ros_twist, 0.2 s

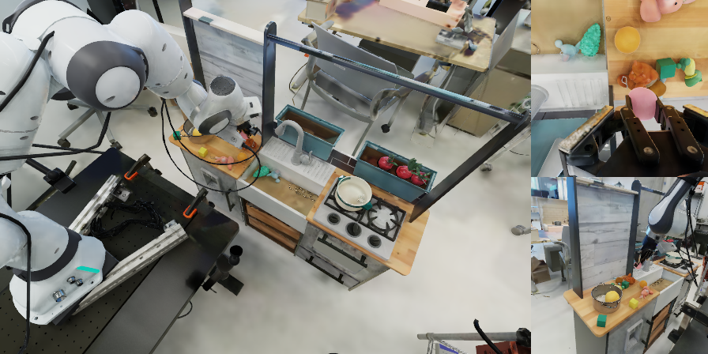R 674 -55 121, 32 7 -94, -4 100 6, 31. Camera 134 -515 926, 44 29 -85, 56 -83 0

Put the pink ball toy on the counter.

twist: {linear: {x: 0.046, y: 0.096, z: -0.002}, angular: {x: 0.00, y: 0.00, z: 0.00}}
gripper: {position: 0.000}
